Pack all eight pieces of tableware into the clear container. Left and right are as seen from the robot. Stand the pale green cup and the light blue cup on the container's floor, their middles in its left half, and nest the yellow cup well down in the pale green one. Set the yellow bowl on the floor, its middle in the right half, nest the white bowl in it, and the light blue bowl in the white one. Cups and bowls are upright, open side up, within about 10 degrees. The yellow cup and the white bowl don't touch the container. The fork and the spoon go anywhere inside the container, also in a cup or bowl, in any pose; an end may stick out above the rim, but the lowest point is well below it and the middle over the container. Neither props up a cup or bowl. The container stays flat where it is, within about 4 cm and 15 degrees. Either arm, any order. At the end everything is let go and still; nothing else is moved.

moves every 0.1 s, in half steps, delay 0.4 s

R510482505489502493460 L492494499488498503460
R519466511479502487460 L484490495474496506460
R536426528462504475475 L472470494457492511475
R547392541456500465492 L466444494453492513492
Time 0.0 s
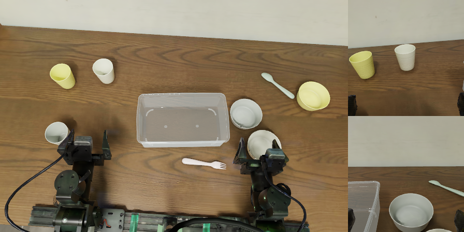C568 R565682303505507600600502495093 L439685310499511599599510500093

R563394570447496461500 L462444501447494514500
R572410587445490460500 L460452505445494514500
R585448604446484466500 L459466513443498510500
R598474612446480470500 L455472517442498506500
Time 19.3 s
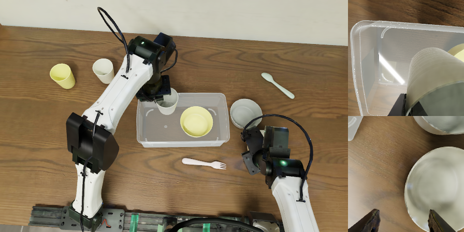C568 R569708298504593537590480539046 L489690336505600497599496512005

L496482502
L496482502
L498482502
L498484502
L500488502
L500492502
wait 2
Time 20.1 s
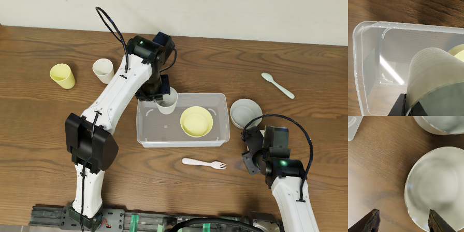C568 R569708298504593537590480539046 L488689337505600498599495513005

hold
hold
L500520500
L498536500500500504496
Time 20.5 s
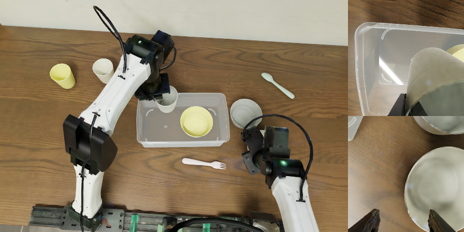C568 R569708298504593537590480539046 L488687337506600500599494513005

L496578496501500508496
L493612490497500510496
L493616484493500511496
L491602481493500511496
R502516504 L493576484495502508496
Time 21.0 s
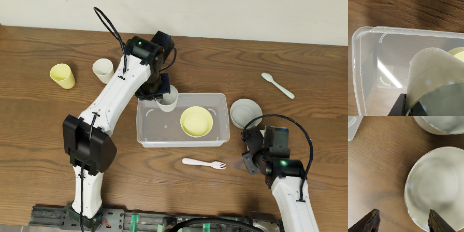C568 R569708298504593537590480539046 L489689338507600502599493513005

R505530510 L493562484494502506496
R507548514 L497550486494502506496
R507558514 L497544484494502506496
R503552510 L497538486494502506496
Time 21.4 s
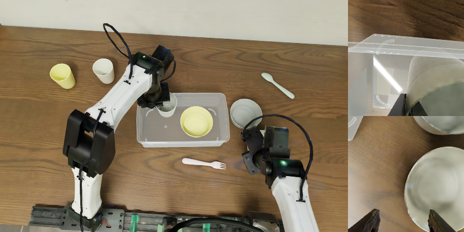C568 R569708298504592538590480539046 L488704339505600503599494514005

R500540506 L497534484494502506496
R498528504 L497530486494502506496
R498522504 L497530484494502506496
R498516502 L497528486494502506496
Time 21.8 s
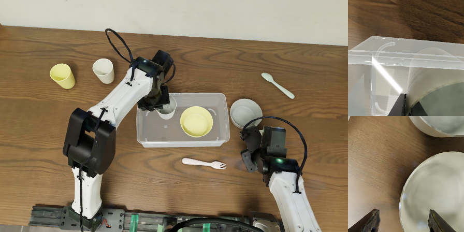C568 R570715301505592539590479538046 L488708338505600503599494514005

R498510500 L497528486494502506496
R498506500 L499524488494502504496
R498506500 L501518492496502504496
R498506500 L502514494496502502520
